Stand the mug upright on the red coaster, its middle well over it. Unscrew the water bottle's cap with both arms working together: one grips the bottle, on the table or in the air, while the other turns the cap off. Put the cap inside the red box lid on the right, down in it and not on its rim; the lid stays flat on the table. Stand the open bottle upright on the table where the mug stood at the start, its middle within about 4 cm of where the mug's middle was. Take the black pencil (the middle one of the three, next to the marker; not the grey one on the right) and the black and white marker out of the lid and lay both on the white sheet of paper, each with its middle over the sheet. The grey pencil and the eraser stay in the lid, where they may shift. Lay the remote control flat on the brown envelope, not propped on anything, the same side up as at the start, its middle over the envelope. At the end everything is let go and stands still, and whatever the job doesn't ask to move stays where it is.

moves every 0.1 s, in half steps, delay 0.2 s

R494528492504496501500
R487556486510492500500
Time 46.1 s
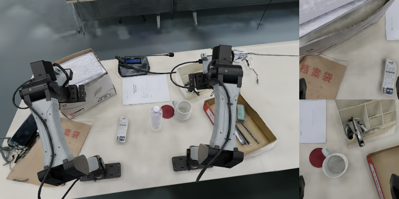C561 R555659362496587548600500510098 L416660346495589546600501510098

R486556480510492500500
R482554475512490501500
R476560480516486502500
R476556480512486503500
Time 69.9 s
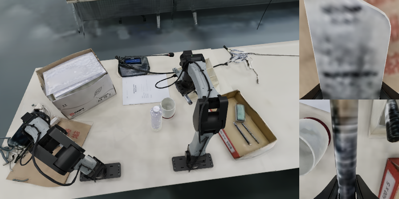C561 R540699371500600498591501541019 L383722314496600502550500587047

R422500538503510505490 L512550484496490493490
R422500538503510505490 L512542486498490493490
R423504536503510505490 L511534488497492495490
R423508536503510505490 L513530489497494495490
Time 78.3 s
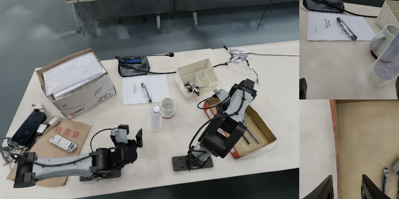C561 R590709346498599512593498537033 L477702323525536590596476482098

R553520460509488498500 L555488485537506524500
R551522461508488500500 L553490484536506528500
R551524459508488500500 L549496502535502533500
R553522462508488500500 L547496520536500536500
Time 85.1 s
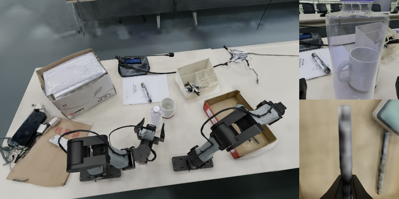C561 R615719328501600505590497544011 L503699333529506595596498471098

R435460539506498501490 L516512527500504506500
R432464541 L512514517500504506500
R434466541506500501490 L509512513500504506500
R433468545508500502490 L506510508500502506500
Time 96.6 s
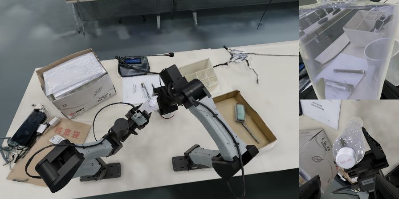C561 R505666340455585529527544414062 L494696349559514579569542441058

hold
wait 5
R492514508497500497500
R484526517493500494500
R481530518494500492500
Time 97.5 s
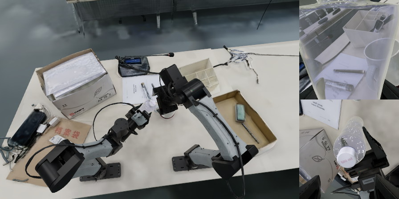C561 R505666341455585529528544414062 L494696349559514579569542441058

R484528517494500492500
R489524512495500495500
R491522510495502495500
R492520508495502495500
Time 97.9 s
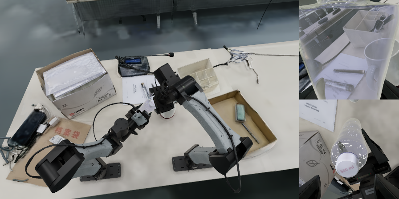C561 R502670343459588524530538413062 L494696349559514579569542441058

R492520508495502495500
R494518509497502495500
R494516507497500497500
R494516507497500497500
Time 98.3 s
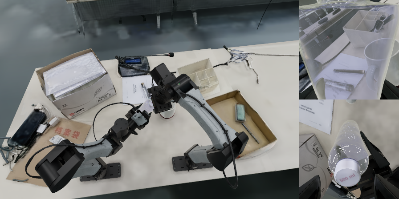C561 R501673343462590521531535411062 L494696349559514579569542441058

R495512505
R497508503
R497504503
R499504504
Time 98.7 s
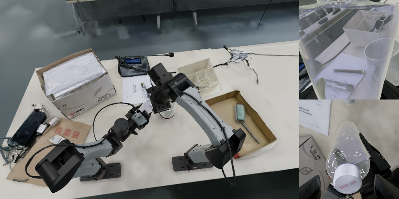C561 R500675344463591520532532411062 L494696349559514579569542441058

R500504502
R500504502
R500504502
R500504500
R500506500
R500506500
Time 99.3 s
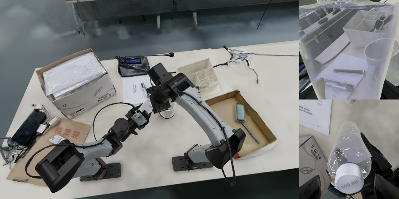C561 R500675344463591520532533411062 L494696349559514579569542441058

R502506499
R502506499
R502506499
hold
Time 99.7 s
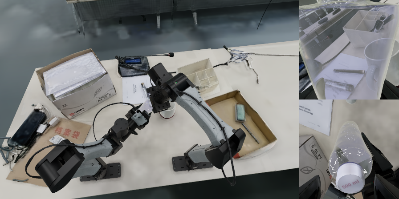C561 R500675344463590520532533411062 L494696349559514579569542441058

hold
hold
hold
hold
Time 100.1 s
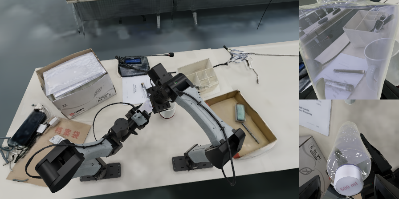C561 R500675344463591520532533411062 L494696349559514579569542441058

R500500500500502500460
R500500500500502500460
R500500500500500500460
R500498502500500500472
R500498502500500500473
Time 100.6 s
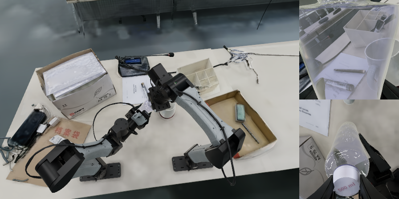C561 R500676344463591520532532411028 L494696349559514580569542441058

R500498502500500500473
R500498502519458490490
R500498502536414480490
R500498502552378472490
R500498500560358465490
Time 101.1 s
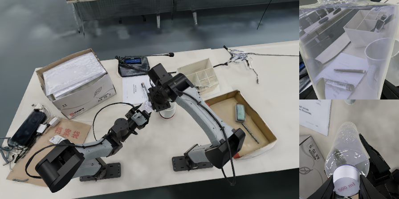C561 R500676344463591519538534414028 L494696349559514580569542442058

R500498500564348465490 L500502500
R500498502565344463490
R500498502567342463490 L500504500
R500498502567340463490 L500506498
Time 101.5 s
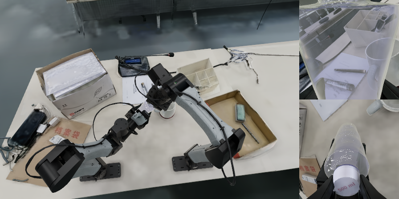C561 R499676344463591519584541465028 L493696350558514580570542442058

R500498500567340463490 L500506498
R500498500565340463490 L500506498
R498498500565340463490 L500504498
R498498500564340465490
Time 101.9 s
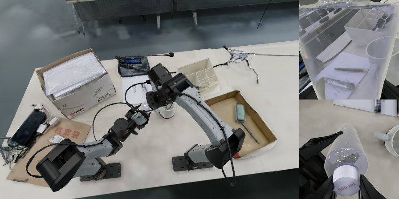C561 R499675345465592519586524544028 L493697350558514580570542442058

R496498499564340465490 L502502499
R497498497564340465490
R497498497564340465490 L502502499
R497498497564340465490 L500504498
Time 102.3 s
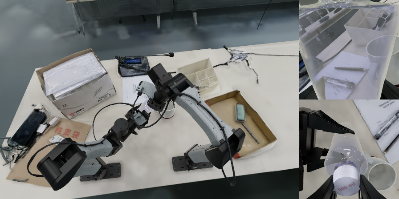C561 R499676344466592520532491594028 L493697350558514580570542442058

R497498497563340464490
R497498497563340464490
R499492496546382474490
R500486494529426484490
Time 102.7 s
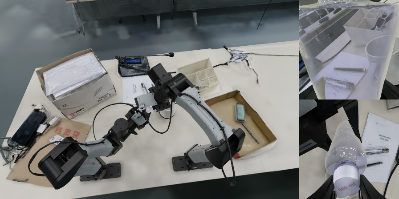C561 R499676344467592521457465583028 L493698350559514580570542442058

R501484494514460493490
R499484498509478498490
R496482499506486501490 L498498501
R496484499503490503490 L497498503
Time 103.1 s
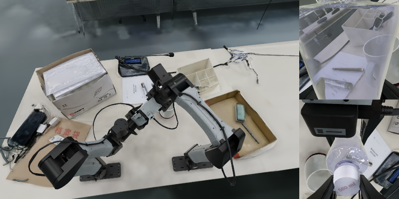C561 R500676343467592520427462556028 L493698349560514579568542441058

R496484499503494503490 L498498501
R494484499503494503490
R494488499501496504490
R496492499
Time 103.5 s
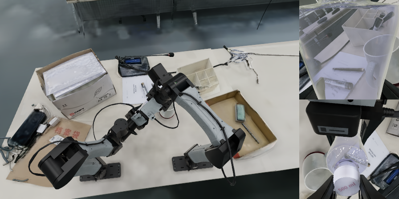C561 R500675343467592521425461553028 L493698350560514579568542441058

R497496497
R497498497
R497498497
hold
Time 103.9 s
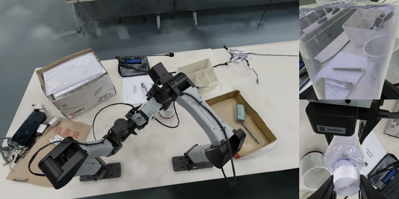C561 R500674343466592521424460551028 L493698350560514579568542441058

hold
hold
hold
hold
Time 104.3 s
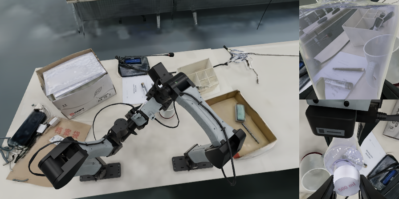C561 R499674343465591521424460551028 L493698350560514579568542441058

R516474494500506500490
R530450489500514502490
R529440493501516504490
R543452494500528508490
R558464492496540509490
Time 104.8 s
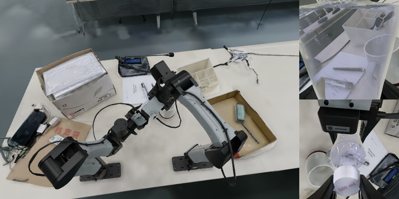C561 R502669341466592520425461554028 L493698350559514579569542441058

R573480489492550508490
R579490491494554509490
R582508494492552506490 L507496496491500487490
R583526490486550505490 L515496491484500473490
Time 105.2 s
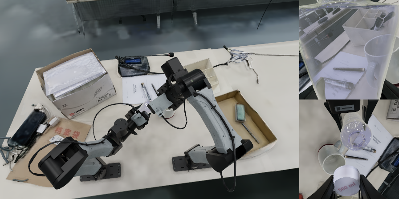C561 R512664341468592525439460568028 L493698350559514579569542441058

R558532492487536503490 L515496491486500474490
R556536491487534503490 L522496487483500471490
R562540491487536501490 L526506486477498469490
R556536491487532501490 L524508487478498474490
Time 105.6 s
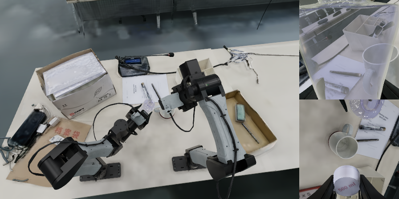C561 R525665341473592529459461582028 L494696349560511579573533440058

R556538489487532501490 L530506487477496469490
R565544489487536501490 L539500483477496468490
R557542487487530501490 L539500485481496470490
R554540489490528500490 L551492486485492476490
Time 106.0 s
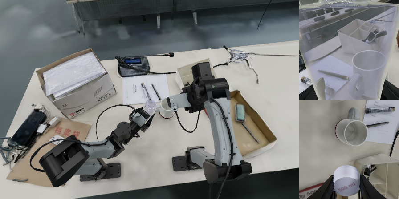C561 R535670341478593530476465591028 L499696345562510578576516437058

R554540489490526500490 L566484483490490481490
R558542490490528500490 L576476484494488484490
R560544492490528500490 L579472491497484487490
R562546491490528500490 L580478495498482493490
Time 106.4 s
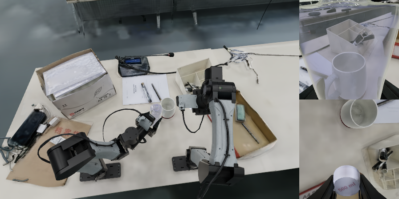C561 R546675340484595528495471596028 L508696340563510577577504437058

R560546490490526500490 L577484498499482498490
R560546490487526501490 L577486507500480498490
R562550491487526501490 L581484516501478496490
R562550491487526501490 L580488520500480498490
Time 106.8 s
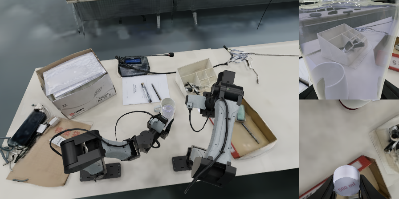C561 R557680339489596527513475596028 L521693337559508580580502441058

R563552489487528501490 L577490531500478498490
R565552487487528501490 L574490541500478498490
R563552487485528501490 L571492545499480498490
R566556483485528501490 L565498553499478496490
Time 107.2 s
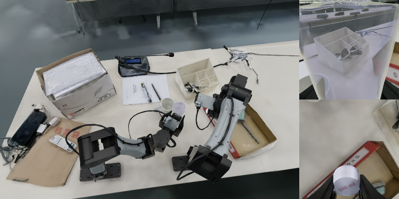C561 R568686339492597524530479593028 L534692341551508586586502449058

R568558482485530501490 L558502564500476494490
R564556481485530502490 L551508568501476496490
R565558479483532502490 L528524563500478500490
R565560477483534502490 L512538552500478500490
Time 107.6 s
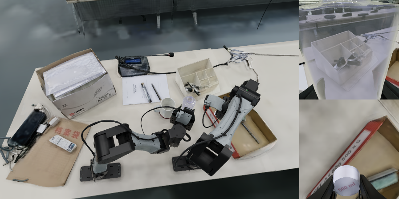C561 R579692338495598522545483587028 L545691348542507590591501457058

R559558478485534502490 L504544540500482502490
R558560475484536504490 L504538532500486500490
R560564476484538504490 L505528528500488498490
R553562476484536506490 L506518524501488496490
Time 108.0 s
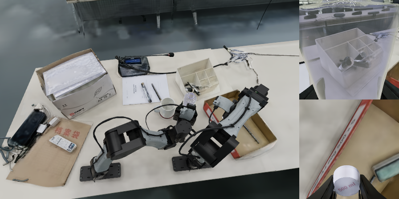C561 R591699337497598518559487579028 L546697355533508594594503466058

R549566475484538506490 L508516518501492496490
R551570476484540506490 L507516514501494496490
R543564476484538506490 L507514512
R535574476484540508490 L507512512
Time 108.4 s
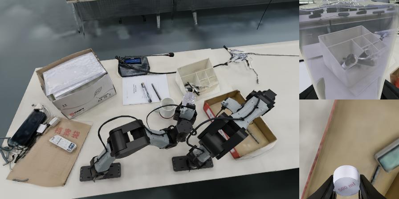C561 R602707336499599515573491568028 L546699357530507595595503470058

R532576477484542506490 L507508512
R524572477486538507490 L507506512
R508570475486530507490 L508506510
R497562479488522505490 L508506510
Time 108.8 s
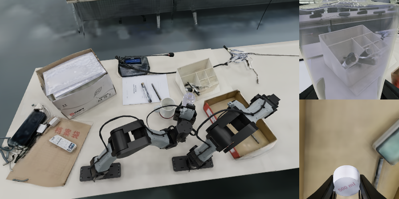C561 R610716335499599511584495554028 L546700357529507595596502471058

R491560479488518505490 L506506508
R489554479490516506490 L503504505
R489546479490514506490
R488540481491512504490
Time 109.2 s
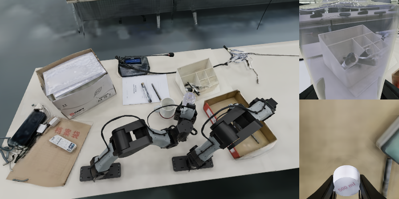C561 R611724335498600509589497545028 L547701359528507596596502472058

R490538481491510504490
R490536481491508504490
R488536481491506504490
R488536481491506504490
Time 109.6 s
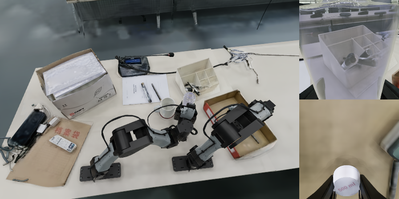C561 R612728334498600508591498542028 L547701359528506596596501472058

R486530482491506502490
R488526483493504502490
R488520483493504502490
R490518483493504502490
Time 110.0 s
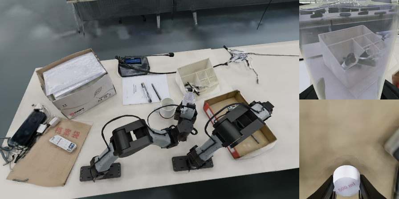C561 R611730334498600507591499541028 L547701359528506596596501472058

R490518483493504502490
R490518483493504502490
R491514485493504502490
R496508491
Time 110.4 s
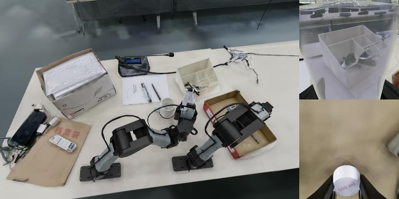C561 R611731333497600507591500540028 L547701359528506596596501472058

R499504496
hold
hold
hold
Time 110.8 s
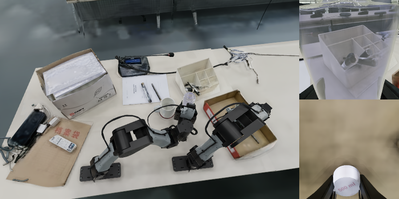C561 R610733332497600504592501539028 L547701359528506596596501472058

hold
R498500500500498500523 L500500500500500502523
R498500500500498500523 L500500500500500502523
R500500500500498500519 L500500500500500500520
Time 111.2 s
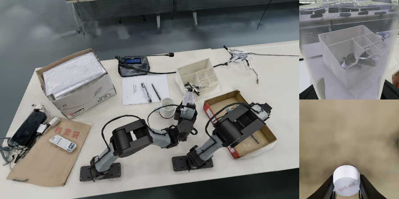C561 R610733332497600504592501539029 L547701359528506596596501472059

L498504500
L498506500
L498506500
L498506500
